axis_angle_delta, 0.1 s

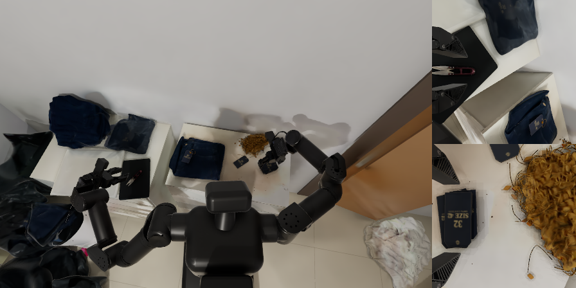R 419 -288 22, 0 0 -100, 25 -97 0, 103. L 327 541 105, 55 -37 -75, -57 -82 -1, 46. Camera -135 33 1322, 47 0 -88, 1 -100 1

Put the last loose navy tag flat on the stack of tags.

right position: 1.0 4.5 0.9; rotation: -0.06 -0.04 1.00 6.1
left position: 0.0 0.0 0.0; rotation: -0.66 0.25 -0.71 0.1; gripper: 4.6
